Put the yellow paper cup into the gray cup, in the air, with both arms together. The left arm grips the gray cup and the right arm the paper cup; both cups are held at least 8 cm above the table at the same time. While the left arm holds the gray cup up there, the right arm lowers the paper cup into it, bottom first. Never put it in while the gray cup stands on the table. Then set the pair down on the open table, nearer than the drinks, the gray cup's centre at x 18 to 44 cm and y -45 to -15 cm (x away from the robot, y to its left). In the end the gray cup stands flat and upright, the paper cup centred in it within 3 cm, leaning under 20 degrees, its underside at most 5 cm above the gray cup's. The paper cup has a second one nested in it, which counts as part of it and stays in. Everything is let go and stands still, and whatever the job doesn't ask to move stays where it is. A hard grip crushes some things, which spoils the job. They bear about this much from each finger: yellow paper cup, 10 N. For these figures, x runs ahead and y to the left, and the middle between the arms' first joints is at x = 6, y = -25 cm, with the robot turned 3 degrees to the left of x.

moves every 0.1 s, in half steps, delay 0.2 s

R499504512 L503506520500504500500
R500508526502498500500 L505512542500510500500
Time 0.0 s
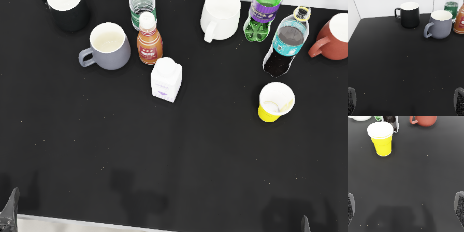C570 R567676272505551586600499495100 L418672286507546588599505490100

R499514540504496502500 L511518565502514500500
R498516550504494502500 L514522581502514502500
R498514548504494502500 L514518575504510500500
R496514550506494502500 L522518575504510500500
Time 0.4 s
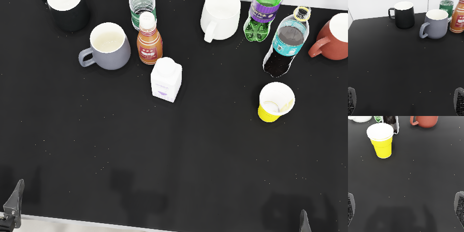C570 R567678277504550586600499496100 L420675294513547587598506483100

R496516552506494502500 L529522574504512500500
R496518552506494502500 L536524576504512502500
R494518553506494502500 L538526575506512502500
R494518553508496499500 L538526577506510502500
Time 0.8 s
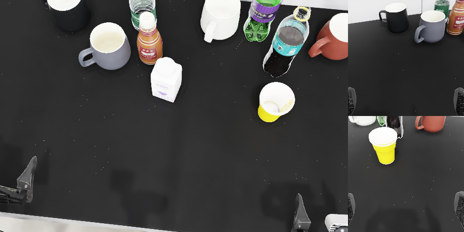C570 R566681285500548588600501500100 L424680305518547587597507477100

R496518552508496499500 L538526575508508501500
R494518551508494499500 L543522573508514501500
R492518551508494499500 L551522570508518499500
R489518547508494499500 L553518566508522499500
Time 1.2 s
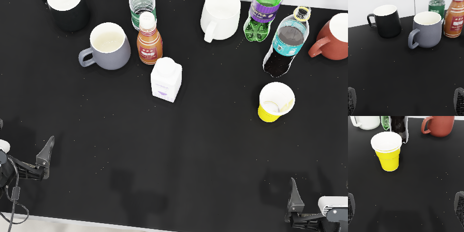C570 R565684293498546589600502502100 L429685318522546586595509471100

R489518547508494499500 L537508561510516499460
R492512531506496500500 L529512546504520496460
R495504516 L520508529500516496460
R493508521506498500500 L525518538496524494479
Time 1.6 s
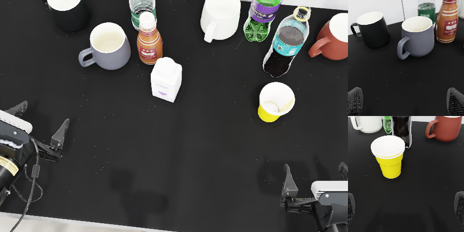C570 R564688300495543590600502505100 L435688327528543586593512464066

R492516527506496500500 L528520548496524494492
R489520537508494499500 L523520567498532494500
R485520543510494501500 L520522575497536492500
R488514533508496501500 L514510557499530492500
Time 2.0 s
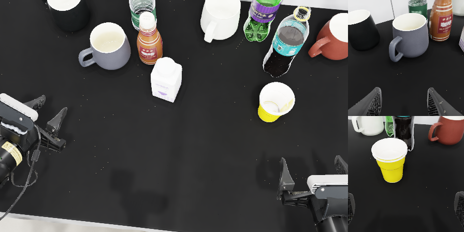C570 R563690304494541591600501506100 L438694334539546580588509453046

R488514533510496501500 L510512555499532492500
R485518535510494499500 L505518562497536492500
R483520537510492499500 L499522568497540490500
R483516535510492499500 L496522560497538490500
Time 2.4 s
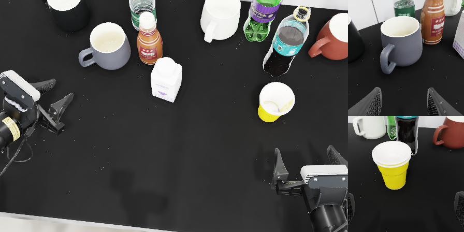C570 R561694309492538592600502508100 L439697345554546571578506437046

R484512527510494499500 L497518544497532492500
R486510521508494499500 L496514534497526492500
R487510517508496499500 L498512528498522494500
R491510515506496500500 L498510524498518494500
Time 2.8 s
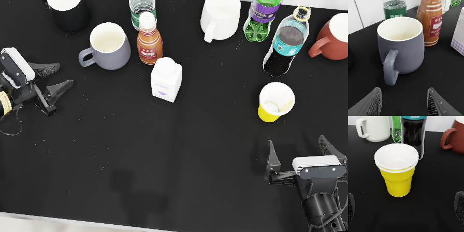C570 R559696315489534593599502511100 L438701354568544558565502424046

R493508511506496500500 L497508520498516494500
R495506508 L497506516498512494500
R494506506 L497506516498510496500
R494506506 L497506516500510496500
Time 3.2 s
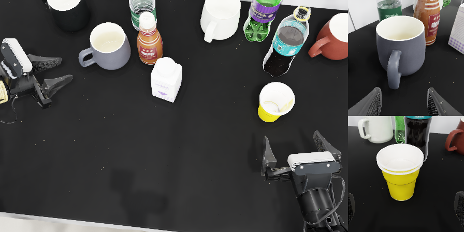C570 R557698317488532594599501513100 L437702357574543552557500418046

R494506506 L497506516500510496500
R494506506504498500500 L497506512500508496500
R496502504 L499504508498506496500
L500500504
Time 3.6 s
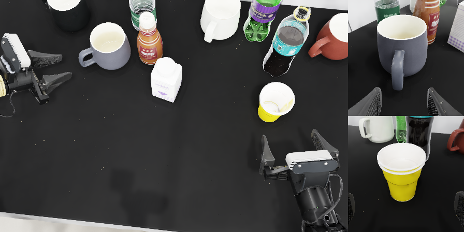C570 R557700318487532594599502513100 L437704359577542548553499415046

hold
R500504498
R500504498
hold
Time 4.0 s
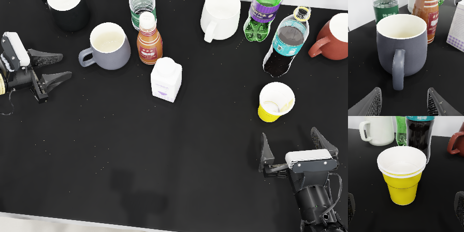C570 R557699319487531594599502513100 L437704360578542546552498414046

hold
hold
hold
hold
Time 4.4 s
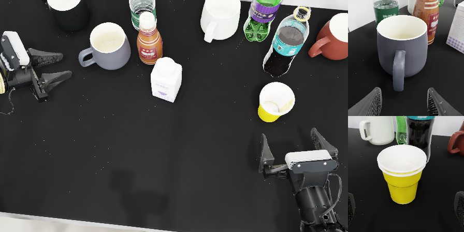C570 R557699318487531594599502513100 L437704360578542546552498414046

hold
hold
hold
R495506516500500500480 L507502510
R491510535498500500480 L515504517
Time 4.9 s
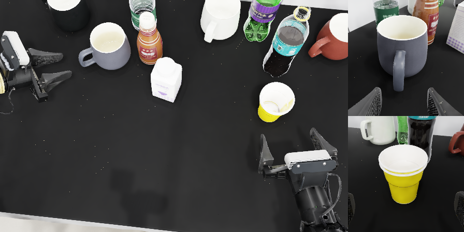C570 R556699318486531594599501514100 L437704360578542546552498414046

R488516559500502500491 L526508526
R489514575 L536512529
R493510567506502500500 L530512530
R494506561506502500500 L526512526
